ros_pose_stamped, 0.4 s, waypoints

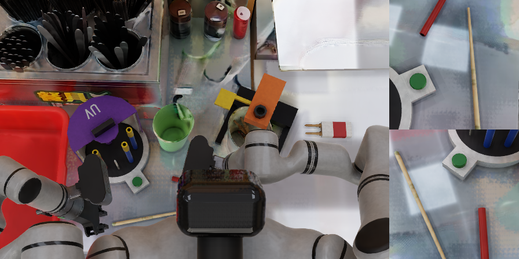R 209 -1 56, 6 24 -97, 96 -27 0, 25. L 124 243 69, -4 -27 -96, -98 -16 8, 24. Camera -62 38 1220, 33 0 -95, -1 -100 0
right_pose: {position: {x: 0.2087, y: -0.0008, z: 0.0560}, orientation: {x: -0.792, y: -0.598, z: -0.098, w: 0.076}}
right_gripper: {position: 0.0251}
left_pose: {position: {x: 0.1237, y: 0.2431, z: 0.0693}, orientation: {x: 0.757, y: -0.639, z: 0.073, w: 0.116}}
left_gripper: {position: 0.0235}

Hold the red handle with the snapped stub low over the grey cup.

right_pose: {position: {x: 0.2088, y: -0.0007, z: 0.0562}, orientation: {x: -0.792, y: -0.597, z: -0.098, w: 0.076}}
right_gripper: {position: 0.0261}
left_pose: {position: {x: 0.1230, y: 0.2434, z: 0.0612}, orientation: {x: 0.764, y: -0.632, z: 0.062, w: 0.115}}
left_gripper: {position: 0.0243}
